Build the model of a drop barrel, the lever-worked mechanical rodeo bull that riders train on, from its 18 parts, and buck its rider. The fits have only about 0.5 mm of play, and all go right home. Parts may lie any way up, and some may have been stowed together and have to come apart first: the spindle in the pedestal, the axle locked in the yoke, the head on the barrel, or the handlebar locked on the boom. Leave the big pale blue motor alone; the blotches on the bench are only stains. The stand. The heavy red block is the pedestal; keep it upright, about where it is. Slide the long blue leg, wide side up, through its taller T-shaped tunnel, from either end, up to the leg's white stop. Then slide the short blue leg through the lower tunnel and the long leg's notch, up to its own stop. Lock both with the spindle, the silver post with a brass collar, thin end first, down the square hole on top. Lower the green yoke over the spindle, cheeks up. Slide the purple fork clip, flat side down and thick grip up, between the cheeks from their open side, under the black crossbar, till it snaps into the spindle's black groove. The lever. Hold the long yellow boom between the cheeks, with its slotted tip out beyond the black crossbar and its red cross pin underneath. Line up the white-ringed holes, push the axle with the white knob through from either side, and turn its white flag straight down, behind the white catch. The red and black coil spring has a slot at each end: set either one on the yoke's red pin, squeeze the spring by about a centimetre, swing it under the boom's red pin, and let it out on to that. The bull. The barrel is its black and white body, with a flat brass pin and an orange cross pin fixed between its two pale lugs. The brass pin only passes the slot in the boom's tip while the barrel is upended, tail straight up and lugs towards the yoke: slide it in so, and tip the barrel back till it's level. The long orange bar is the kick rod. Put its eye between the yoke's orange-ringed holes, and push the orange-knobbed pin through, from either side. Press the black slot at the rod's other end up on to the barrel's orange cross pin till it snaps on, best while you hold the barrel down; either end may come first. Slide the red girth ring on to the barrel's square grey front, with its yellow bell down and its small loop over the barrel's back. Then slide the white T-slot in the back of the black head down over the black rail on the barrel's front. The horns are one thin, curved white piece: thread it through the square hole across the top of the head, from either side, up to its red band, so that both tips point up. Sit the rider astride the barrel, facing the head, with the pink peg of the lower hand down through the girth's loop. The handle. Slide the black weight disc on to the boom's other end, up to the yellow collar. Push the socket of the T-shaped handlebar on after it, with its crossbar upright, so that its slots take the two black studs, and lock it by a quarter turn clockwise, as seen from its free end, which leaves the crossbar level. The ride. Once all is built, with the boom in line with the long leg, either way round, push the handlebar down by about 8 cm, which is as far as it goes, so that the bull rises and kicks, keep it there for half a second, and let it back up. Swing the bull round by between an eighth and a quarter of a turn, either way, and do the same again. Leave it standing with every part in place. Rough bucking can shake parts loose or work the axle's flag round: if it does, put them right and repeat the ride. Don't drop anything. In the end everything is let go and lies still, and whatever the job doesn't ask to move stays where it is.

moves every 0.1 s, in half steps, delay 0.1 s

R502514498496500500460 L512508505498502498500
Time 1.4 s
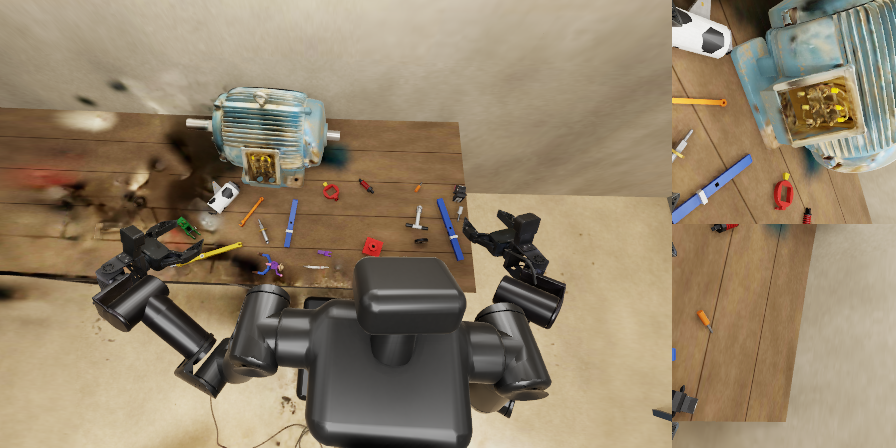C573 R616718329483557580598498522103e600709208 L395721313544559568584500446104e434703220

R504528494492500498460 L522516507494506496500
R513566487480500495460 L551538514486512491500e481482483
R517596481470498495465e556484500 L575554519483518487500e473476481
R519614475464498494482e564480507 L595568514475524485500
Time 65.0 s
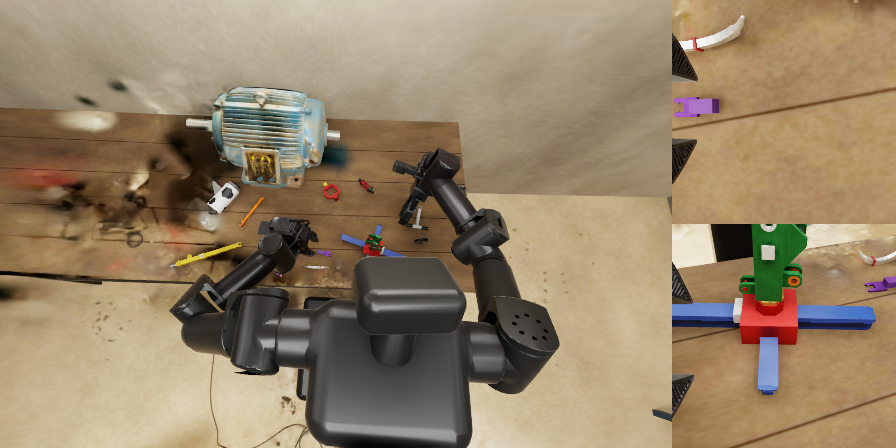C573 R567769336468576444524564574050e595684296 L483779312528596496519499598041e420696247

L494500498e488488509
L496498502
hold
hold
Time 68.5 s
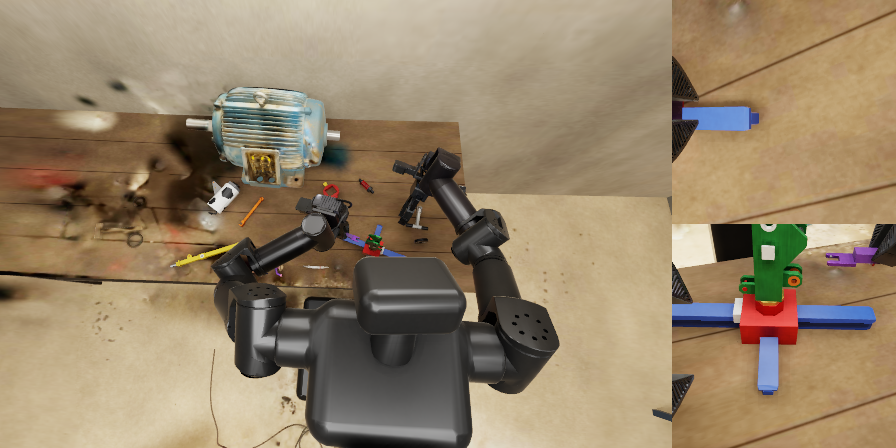C573 R567769336468576444524564574050e595684296 L515769324524597491536500593013e439702273

L528500491e503482534
L514496501
L504496504
hold
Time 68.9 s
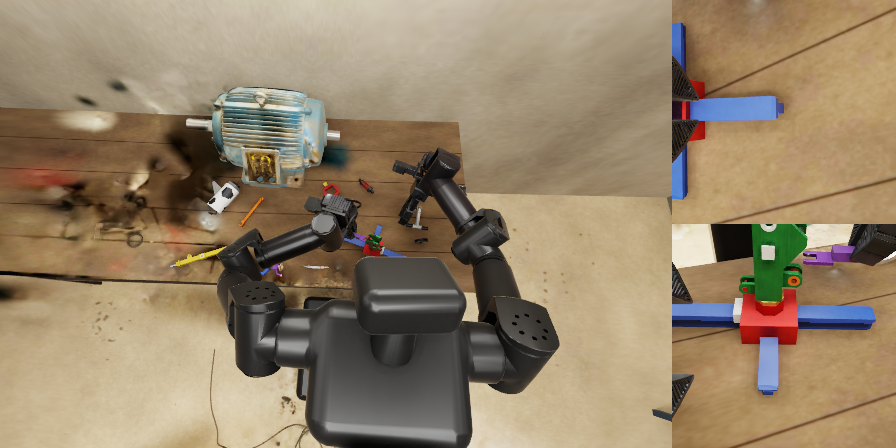C573 R567769336468576444524564574050e595684296 L520768323523597491536500593013e441700279

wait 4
L514500495500502500490
L524502491502504500490
L524502493
L516502495e503482528
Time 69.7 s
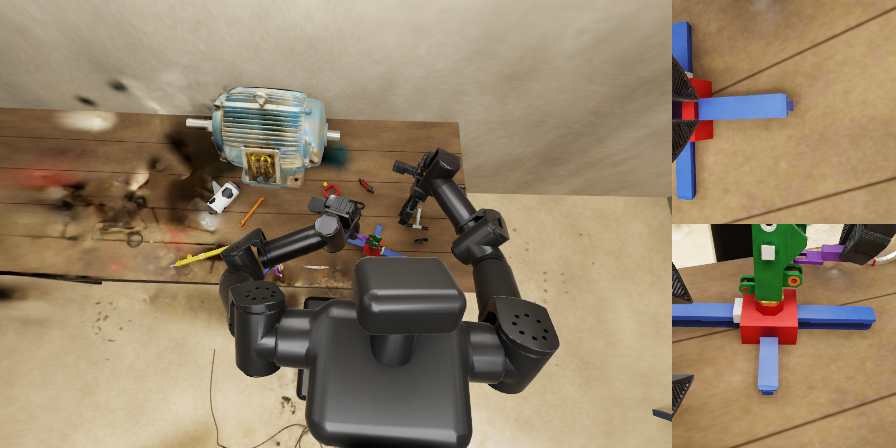C573 R567769336468576444524564574050e595684296 L524768322523597491538499592013e443700280

L514500497e499476534
L508496502
L506498502
hold
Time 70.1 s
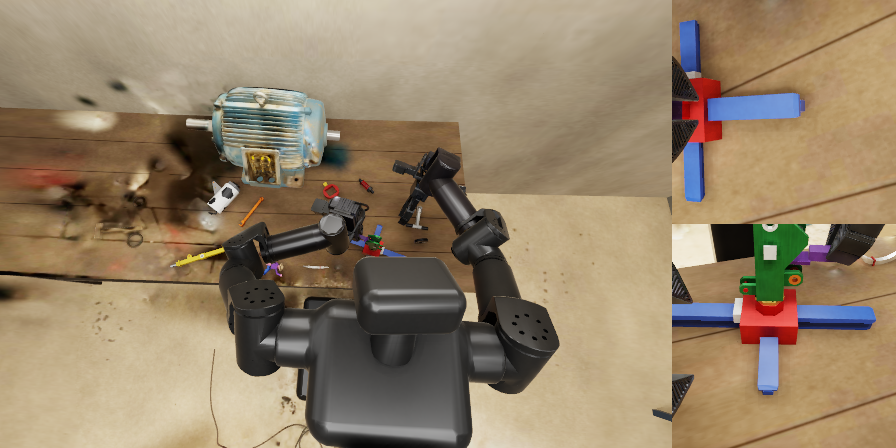C573 R567769336468576444524564574050e595684296 L526768321523597491538499592013e444698283

hold
hold
L506500494500490502490
L511502488502482502490
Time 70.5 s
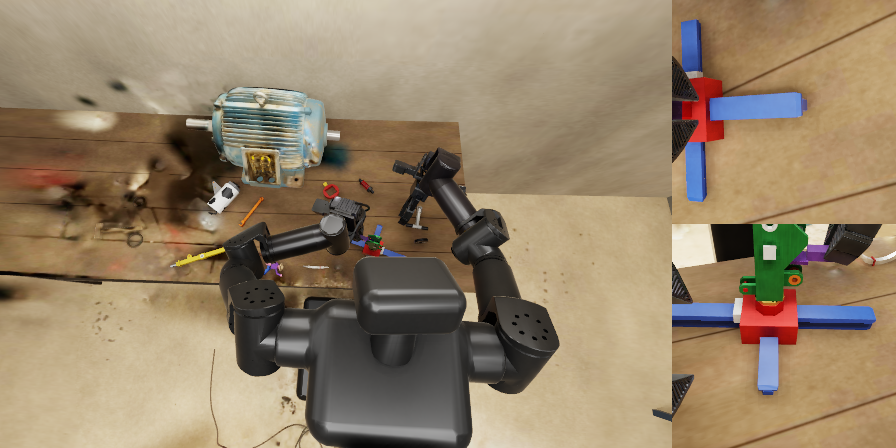C573 R567769336468576444524564574050e595684296 L526768321523597492537499593013e444698284

L521502483500492500490
L525502485e511490521
L525500485e511484527
L523498489
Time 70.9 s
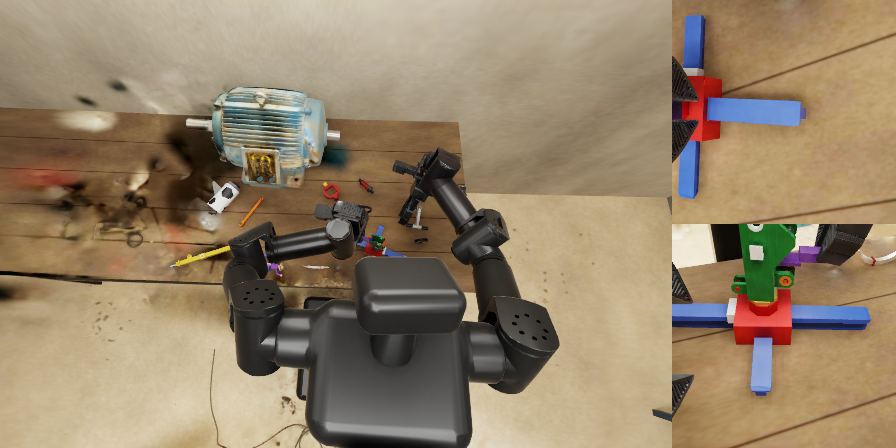C573 R567769336468576444524564574050e595684296 L528769320523597494530499595013e447699285

L514498497
L506498498
L504496498
L504496498
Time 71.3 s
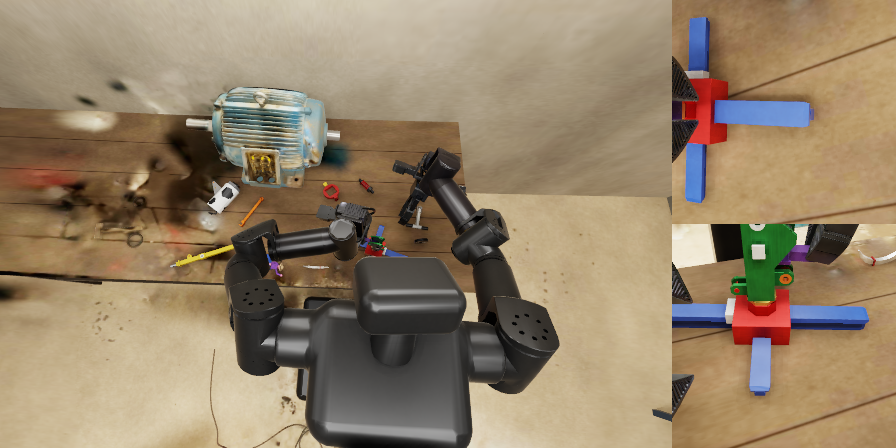C573 R567769336468576444524564574050e595684296 L530769319522597494531499595013e448698286

L504498498
L504498498
L504496498
L504496498
L504498498
L504498498
L504498500
L504498500
L504498498
L504498498
L504498498
L504496498
L504498498
L504498498
L504498498
L504498498
L504498498
L504498500
L502498500
L506498498502498502490
L512500497504498502490
L516500495504498502490
L516502495504498504490e519492519
L512502495e513490519
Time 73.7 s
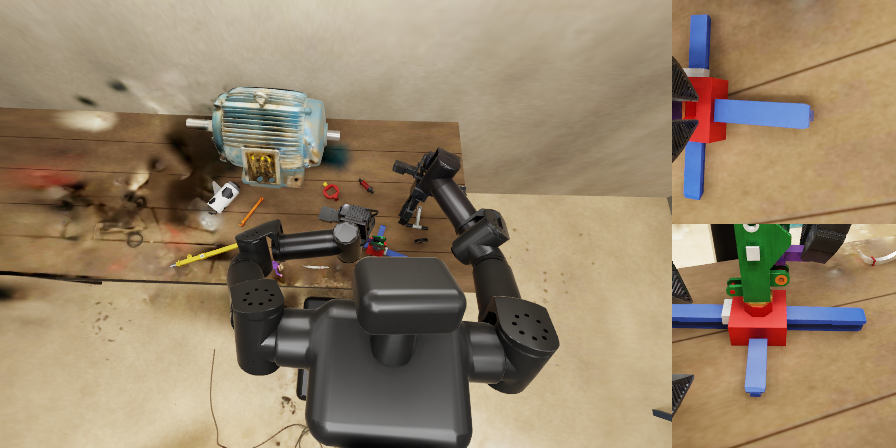C573 R567769336468576444524564574050e595684296 L532769318521598497529497596013e450698287

L506500496
hold
L500502496
L500502496
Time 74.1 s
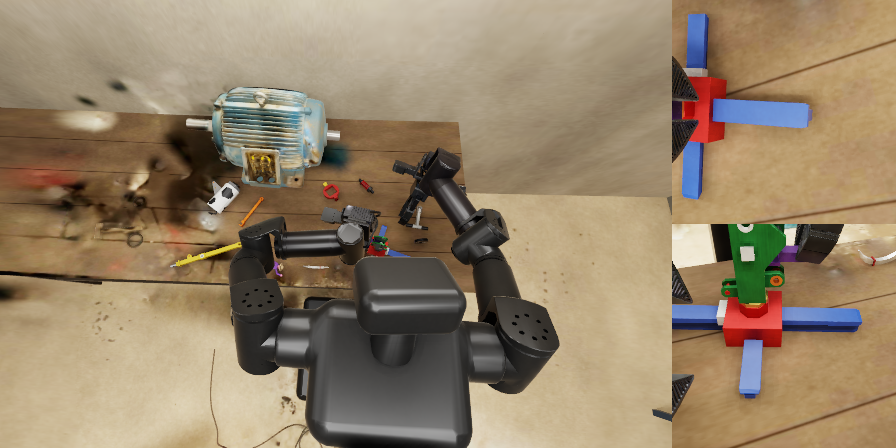C573 R567769336468576444524564574050e595684296 L533769318520598498529497596013e452697289

L500502496
L500502496
L500502496
L496502500500498502490
L494502504
L494502504
L494502504
L494502502
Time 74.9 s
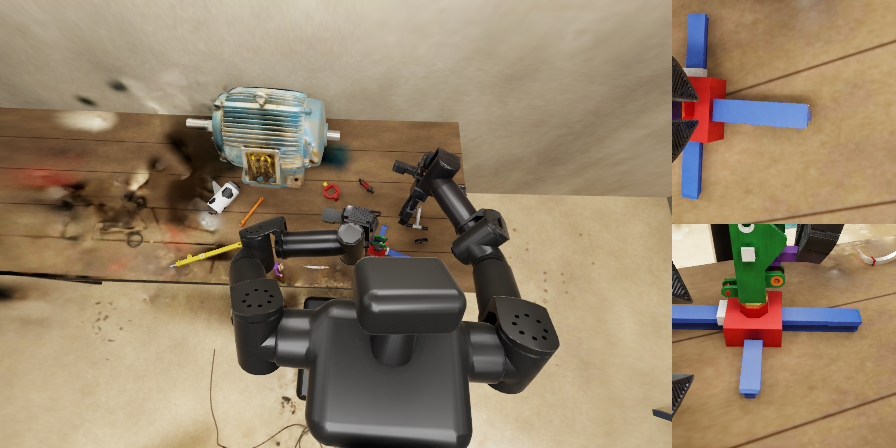C573 R567769336468576444524564574050e595684296 L533769318519598498528497596013e452697289

L494502502
L494502502
L494502504
L494502504
L496502502
L496502502
L496502502
L496502502
L496502502
L496502502
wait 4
L504500500
L510500498498498498490
L516500497498500496490
L520500495498500494490
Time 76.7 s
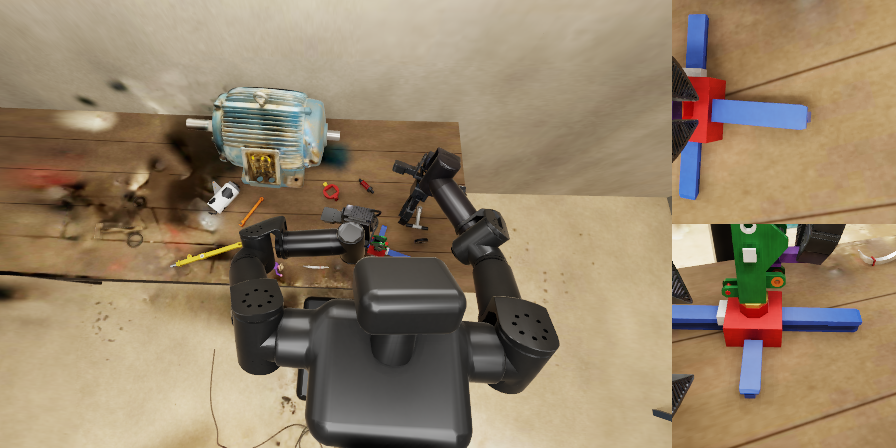C573 R567769336468576444524564574050e595684296 L533769318519598497527498596013e452697289

L518500495
L516498495
L514498497e504496506
L512498497e504496506
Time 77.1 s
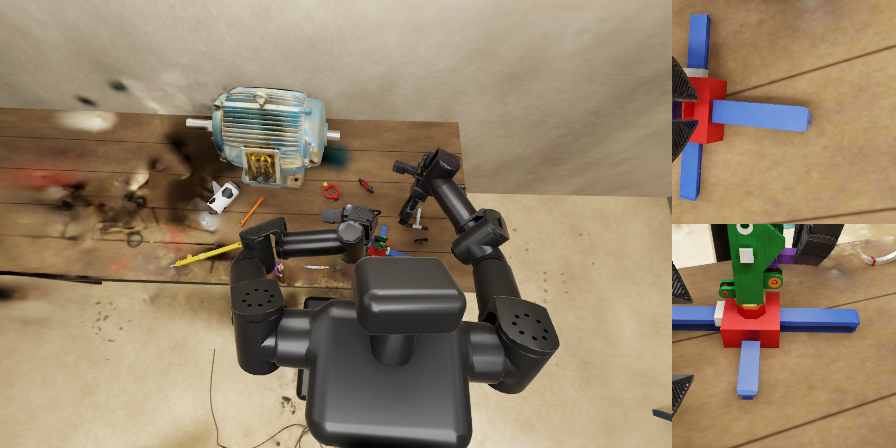C573 R567769336468576444524564574050e595684296 L534769318521598496526498596013e452697289

L510498496
L510498496
L510498496
L510498496
R500508494504498498500 L510498496
R501516488508498494500 L510498496
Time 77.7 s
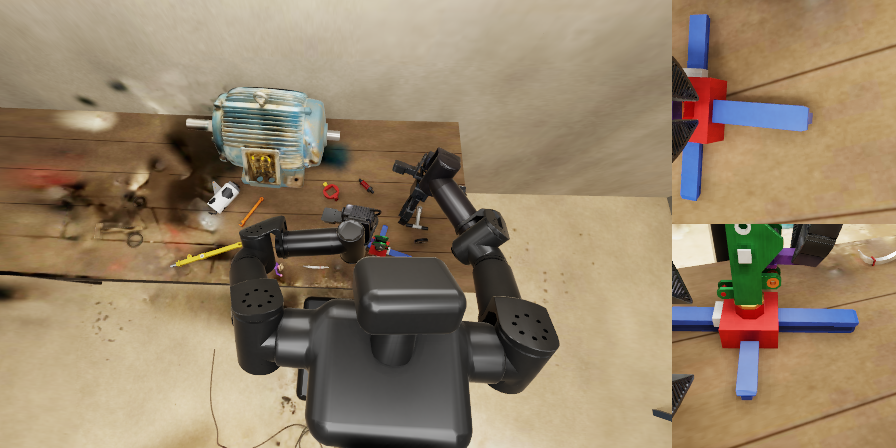C573 R567769336468577445523563574050e596685294 L534769318521598496527498596013e452697290

R507534468519498487500 L510498496
R510548452531496481500 L510498496
R511548426537496480500e604536412 L510498496
R510540412541496480500e596528406 L510498496
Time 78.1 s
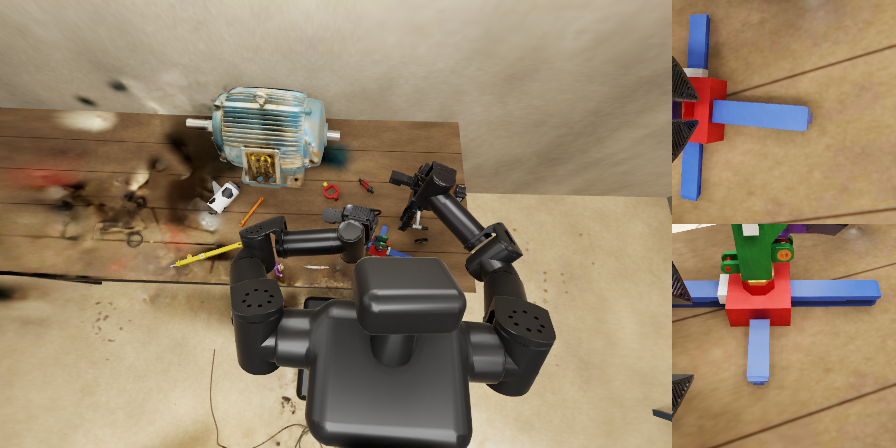C573 R569776332477589460530545584050e608692284 L534769318521598496527498596013e452697290

R518526407541494478500 L510498496
R508520400539496482500 L510498496
R504508406531496485500 L510498496
R502500414523496487500 L510498496
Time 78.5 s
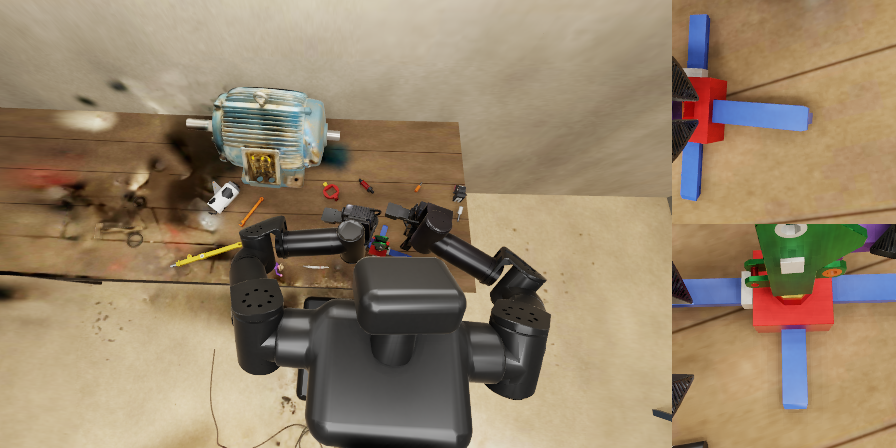C573 R572780316493599490533511594050e623697266 L534769318521598496527498596013e452697290

R503496442514498491500 L510498496
R500496458506498494500 L510498496
R503496484 L510498496
R500500492e497508488 L510498496
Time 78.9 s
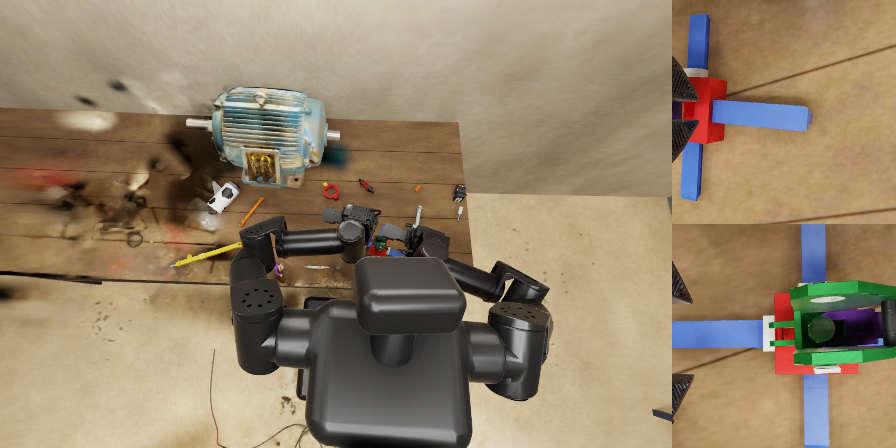C573 R573779306499600500532500595050e626699258 L534769318521598496527498596013e452697290

Re497508488 L510498496
R498504494 L510498496
L510498496
L510498496
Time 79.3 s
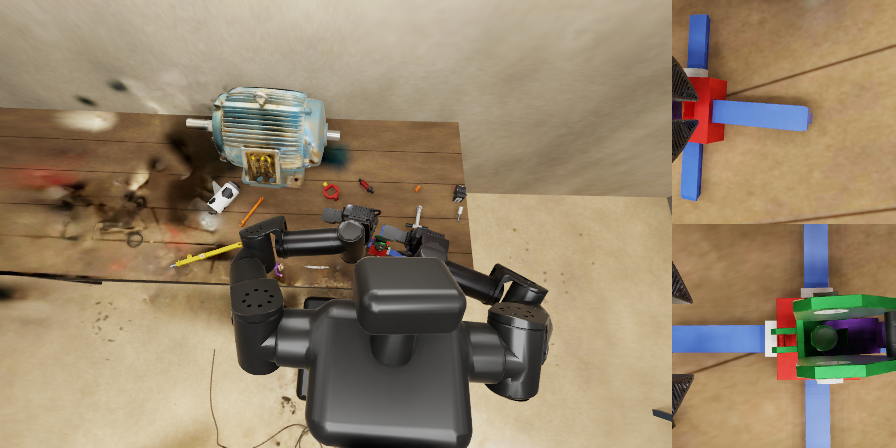C573 R573779306500600500532500595050e625700256 L534769318521598496527498596013e452697290

L510498496
L510498496
R502526500 L510498496
R504552498500502498500 L510498496
R504556492 L510498496
R500548494 L510498496
R502534498e479520475 L510498496
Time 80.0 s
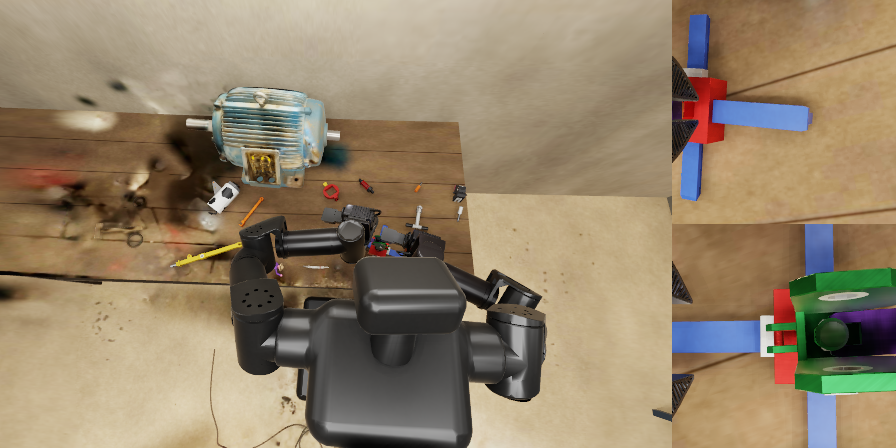C573 R573788306501600501533499595050e622703253 L534769318521598496527498596013e452697290

R500524496e481516477 L510498496
R498514492498502500460 L510498496
R500504498500500500460 L510498496
R502500502500500500460 L510498496
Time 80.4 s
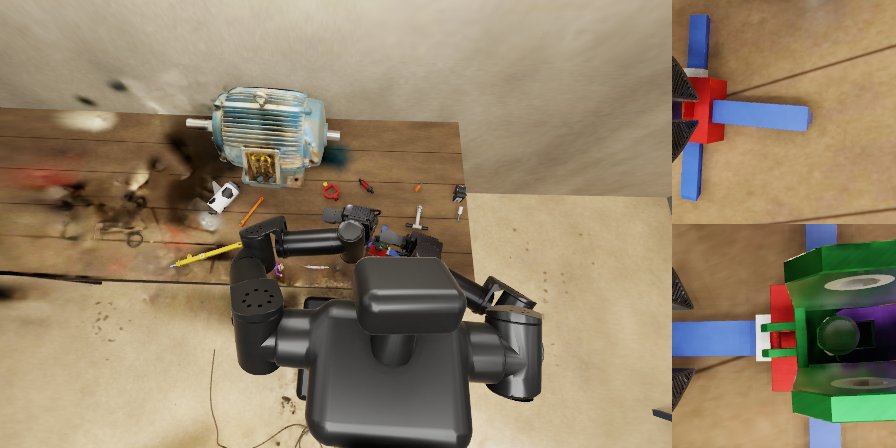C573 R573792306501600500533499594033e620705250 L534769318521598496527498596013e452697290

R502500500500500500477 L510498496
R500500500500500500477 L510498496
R500500500500500500477 L510498496
L510498496
L510498496
L510498496
L510498496
L510498496
L510498496
L510498496
L510498496
R502502500 L510498496
R502506500 L510498496
R500504500 L510498496
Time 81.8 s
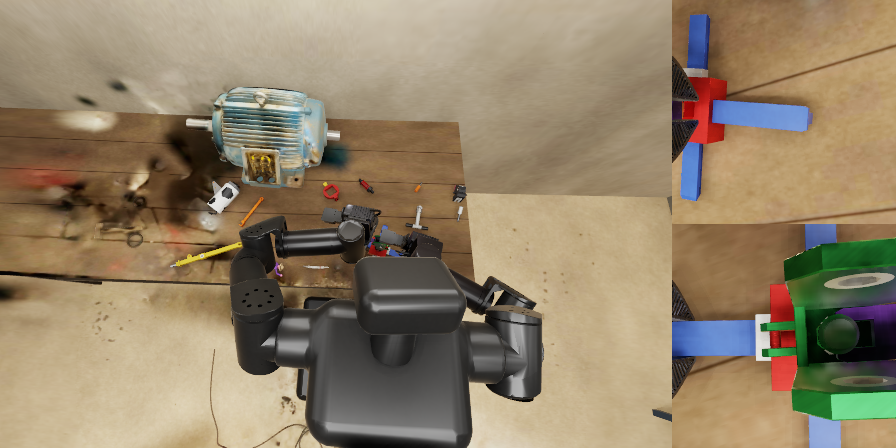C573 R573792306500600500533500594024e620705250 L534769318521598496527498596013e453697290

R502504500 L510498496
R502504500 L510498496
R502504500 L510498496
R502504500 L510498496
R502504500 L510498496
R502504500 L510498496
R502504500 L510498496
R502504500 L516496495502502504490
R502504500 L522496495502502510490
R502504500 L522496495502504506490
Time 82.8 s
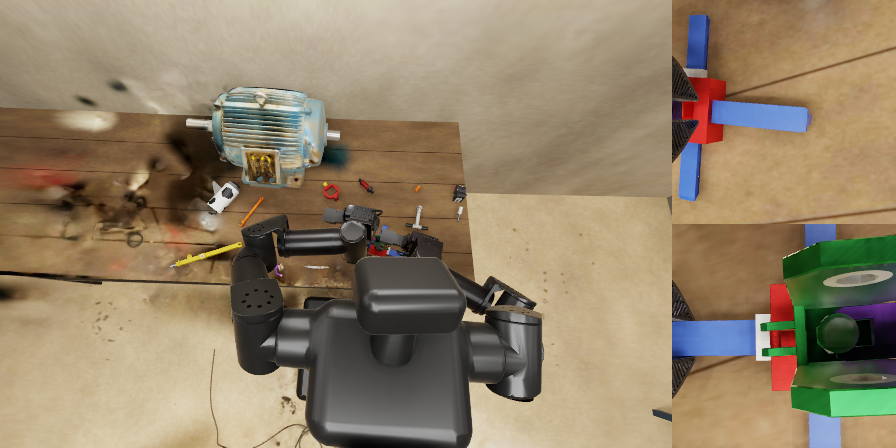C573 R573792306500600500533500594024e620705250 L534769318518598496526499597013e454696291

R502504500 L520496495
R502504500 L518498493
R502504500 L518498493
R502504500 L518498493
R502504500 L518498493
R502504500 L518498493
R502504500 L518498493
R502504500 L520500493502504502490
R502504500 L522502495502502506490
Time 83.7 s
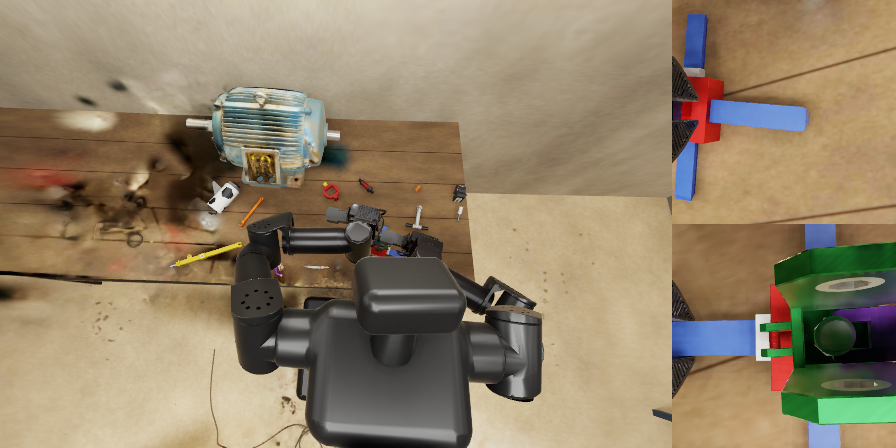C573 R573792306500600500533500594024e620705250 L535769319515599496526500597013e457695293

R502504500 L522500493
R502504500 L522500491
R502504500 L520498491500506496490
R500504500 L520498491500506496490
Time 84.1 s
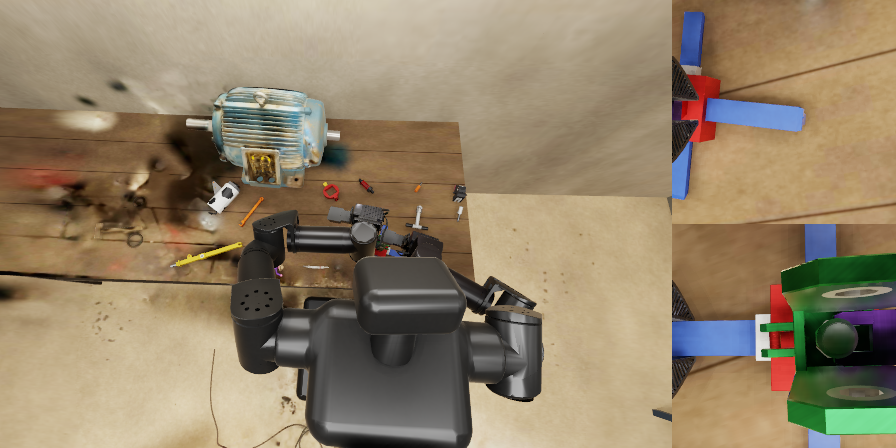C573 R573792306500600500533500594024e620705250 L535769319512599497524500597014e460695294

R500504500 L520498491500506496490
R502504500 L520498491500506496490
R502504500 L520498491500506496490
R500504500 L521498489502504496490
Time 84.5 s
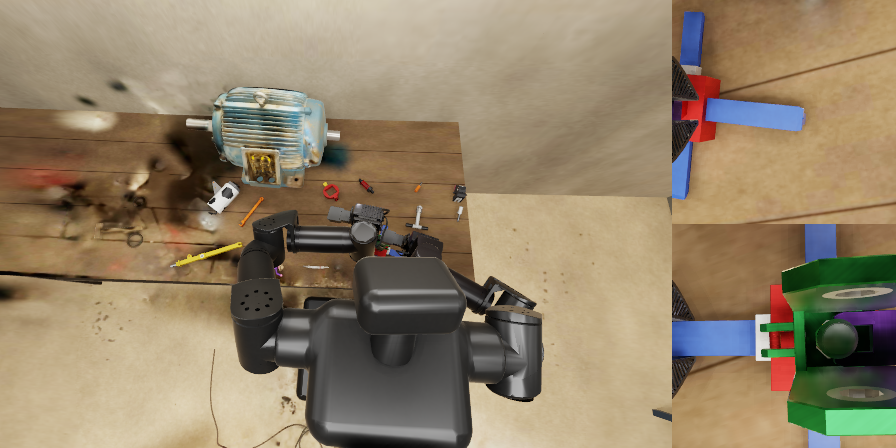C573 R573792306500600500533500594024e620705250 L535769319512599497525500597014e460695294

R500504500 L522498491504502502490
R500504500 L522498493504502508490
R500504500 L522498493504504504490
R500504500 L522498493502506498490
